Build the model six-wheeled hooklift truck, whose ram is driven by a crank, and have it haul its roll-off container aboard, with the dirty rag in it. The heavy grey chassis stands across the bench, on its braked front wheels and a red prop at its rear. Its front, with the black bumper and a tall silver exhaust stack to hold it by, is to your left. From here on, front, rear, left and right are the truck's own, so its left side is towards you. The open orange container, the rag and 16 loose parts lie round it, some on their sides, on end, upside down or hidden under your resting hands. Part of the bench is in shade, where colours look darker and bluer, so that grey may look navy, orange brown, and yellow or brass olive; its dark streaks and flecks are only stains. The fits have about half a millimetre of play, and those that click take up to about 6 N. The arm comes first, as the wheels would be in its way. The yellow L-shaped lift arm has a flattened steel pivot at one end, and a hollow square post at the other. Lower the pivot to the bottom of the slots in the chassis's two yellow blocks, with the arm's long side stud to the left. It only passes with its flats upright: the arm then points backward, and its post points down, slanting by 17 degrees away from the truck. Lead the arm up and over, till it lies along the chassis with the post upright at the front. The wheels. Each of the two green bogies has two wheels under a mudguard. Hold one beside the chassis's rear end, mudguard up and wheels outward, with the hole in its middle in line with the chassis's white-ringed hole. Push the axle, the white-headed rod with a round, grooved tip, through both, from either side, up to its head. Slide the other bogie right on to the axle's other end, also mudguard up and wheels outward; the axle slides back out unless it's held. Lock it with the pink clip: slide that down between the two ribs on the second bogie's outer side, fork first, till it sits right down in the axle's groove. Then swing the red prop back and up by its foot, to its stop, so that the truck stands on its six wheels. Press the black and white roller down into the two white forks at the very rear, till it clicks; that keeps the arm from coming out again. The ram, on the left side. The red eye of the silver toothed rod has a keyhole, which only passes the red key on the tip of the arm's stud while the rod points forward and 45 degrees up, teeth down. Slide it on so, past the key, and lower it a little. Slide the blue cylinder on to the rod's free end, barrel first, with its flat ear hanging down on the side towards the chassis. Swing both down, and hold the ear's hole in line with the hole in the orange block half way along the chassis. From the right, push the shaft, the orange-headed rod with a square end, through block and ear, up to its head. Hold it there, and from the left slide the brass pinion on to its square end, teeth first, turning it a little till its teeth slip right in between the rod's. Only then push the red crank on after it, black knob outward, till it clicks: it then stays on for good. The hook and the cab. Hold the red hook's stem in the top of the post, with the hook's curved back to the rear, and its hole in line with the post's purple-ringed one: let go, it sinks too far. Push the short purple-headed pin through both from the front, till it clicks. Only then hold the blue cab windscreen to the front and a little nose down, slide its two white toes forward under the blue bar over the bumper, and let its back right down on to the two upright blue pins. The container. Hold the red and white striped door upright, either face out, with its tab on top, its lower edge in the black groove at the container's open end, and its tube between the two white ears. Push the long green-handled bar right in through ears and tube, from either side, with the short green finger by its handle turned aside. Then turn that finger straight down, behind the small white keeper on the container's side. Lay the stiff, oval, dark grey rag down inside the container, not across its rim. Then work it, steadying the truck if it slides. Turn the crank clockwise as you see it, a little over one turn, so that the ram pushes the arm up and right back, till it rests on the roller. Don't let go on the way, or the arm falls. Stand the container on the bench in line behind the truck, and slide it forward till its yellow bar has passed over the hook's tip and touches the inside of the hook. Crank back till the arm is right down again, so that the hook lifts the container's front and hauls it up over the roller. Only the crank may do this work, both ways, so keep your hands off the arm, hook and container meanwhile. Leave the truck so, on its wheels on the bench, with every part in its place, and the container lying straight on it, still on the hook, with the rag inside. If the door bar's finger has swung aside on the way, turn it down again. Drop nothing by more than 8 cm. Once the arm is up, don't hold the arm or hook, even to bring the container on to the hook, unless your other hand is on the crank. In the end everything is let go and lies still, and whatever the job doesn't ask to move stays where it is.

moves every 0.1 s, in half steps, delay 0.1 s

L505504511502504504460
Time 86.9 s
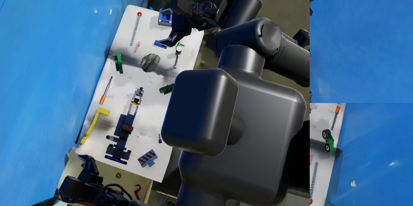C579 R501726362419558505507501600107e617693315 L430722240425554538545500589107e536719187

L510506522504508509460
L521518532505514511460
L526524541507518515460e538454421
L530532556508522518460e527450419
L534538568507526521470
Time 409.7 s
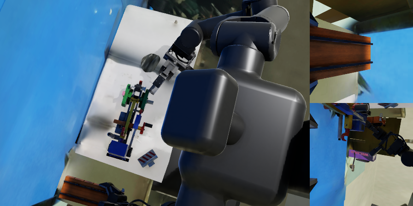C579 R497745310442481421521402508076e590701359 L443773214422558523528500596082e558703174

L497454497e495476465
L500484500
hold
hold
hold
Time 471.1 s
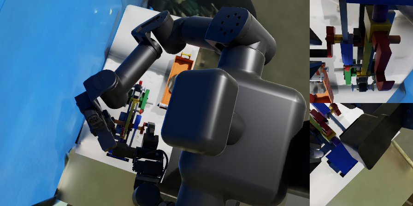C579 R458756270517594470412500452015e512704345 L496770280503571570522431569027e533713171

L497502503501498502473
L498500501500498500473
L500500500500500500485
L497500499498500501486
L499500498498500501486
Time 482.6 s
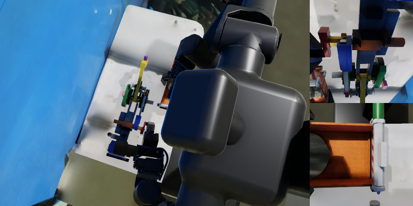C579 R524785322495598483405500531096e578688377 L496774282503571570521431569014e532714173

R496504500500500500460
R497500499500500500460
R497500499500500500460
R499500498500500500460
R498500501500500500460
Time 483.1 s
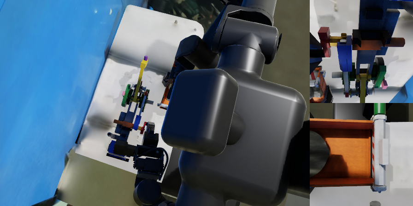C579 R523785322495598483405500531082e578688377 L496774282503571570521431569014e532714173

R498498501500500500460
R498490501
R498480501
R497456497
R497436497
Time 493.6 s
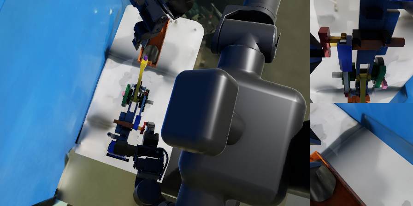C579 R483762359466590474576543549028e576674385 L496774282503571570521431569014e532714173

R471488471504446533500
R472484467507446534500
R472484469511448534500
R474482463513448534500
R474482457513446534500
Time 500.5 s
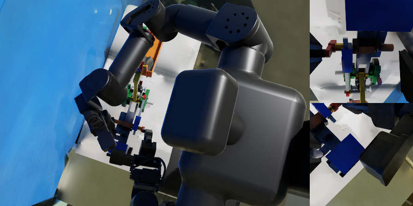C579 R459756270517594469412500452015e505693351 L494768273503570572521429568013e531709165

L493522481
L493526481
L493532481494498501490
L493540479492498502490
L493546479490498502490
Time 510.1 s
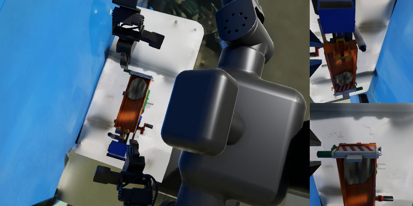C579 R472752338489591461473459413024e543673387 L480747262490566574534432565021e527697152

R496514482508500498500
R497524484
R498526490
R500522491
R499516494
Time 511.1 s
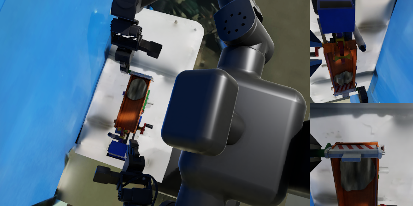C579 R471758334489593464473462412012e541676386 L480747262490566574534432565021e527697152

R500502500502500499488
R500500500500500500488
hold
hold
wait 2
R500500500485500505490
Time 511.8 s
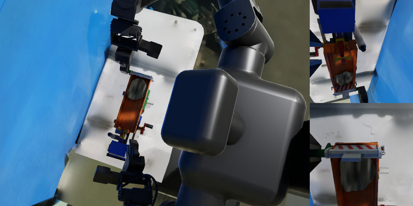C579 R471758334489593464473462411012e541676386 L480747262490566574534432565021e527697152

R500500500469500510490
R502502508468502508490
R501502506467502509490
R501502506467502509490
R503504505467502509490
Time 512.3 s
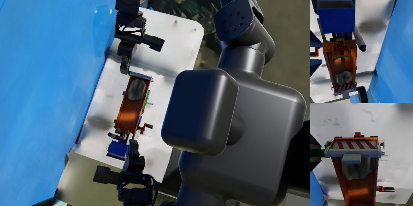C579 R471757333481575437478434428012e544677386 L480747262490566574534432565021e527697152

R500502504480502505490
R502504504
hold
hold
hold
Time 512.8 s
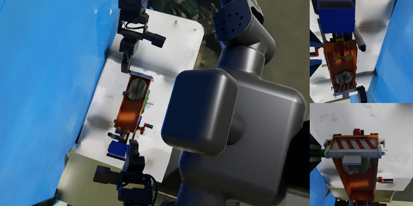C579 R471758334479569431479428434012e544678386 L480747262490566574534432565021e527697152

hold
hold
hold
R500500500502500499514
R500500500502500499514
R499498498501500502511
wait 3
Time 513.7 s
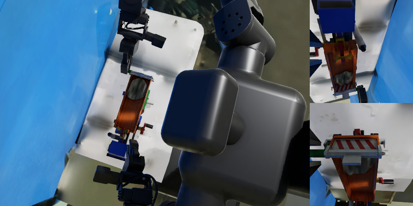C579 R471758334479570432479428433025e545678386 L480747262490566574534432565021e527697152

hold
R500494504
R502490508
R505478520
R506466528
R505444535
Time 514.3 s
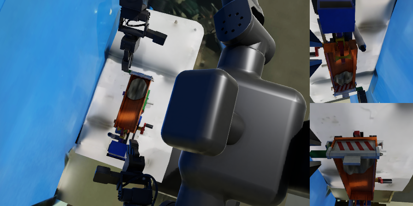C579 R473754337479570432479429433025e546675387 L480747262490566574534432565021e527697152

R506426532
R498452521
R496484506
hold
hold
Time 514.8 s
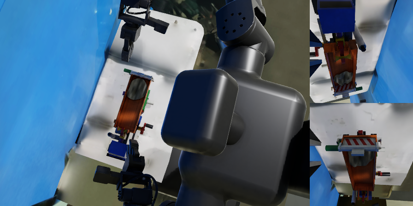C579 R473745341479570432479429433025e549671389 L480747262490566574534432565021e527697152

hold
hold
hold
hold
hold
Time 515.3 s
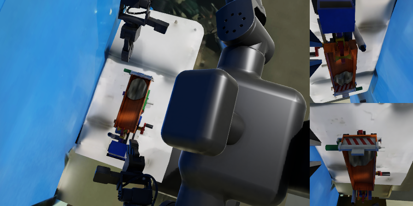C579 R473745341479570432479429433025e549671389 L480747262490566574534432565021e527697152

hold
hold
hold
hold
hold
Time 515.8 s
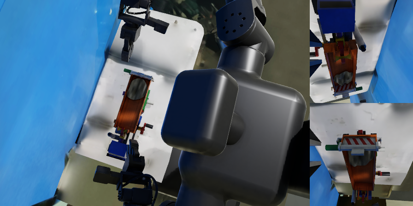C579 R473745341479570432479429433025e549671389 L480747262490566574534432565021e527697152

done
